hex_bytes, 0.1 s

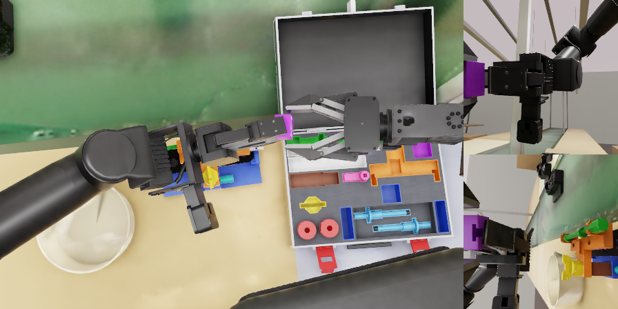R 93 631 139, -96 26 4, -2 7 -100, 51. L 70 636 138, 94 -26 21, 25 97 5, 34. Camera 904, 0 99 15, 100 0 0

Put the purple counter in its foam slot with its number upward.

8007FB800800800800EA5800800800800800800FFF
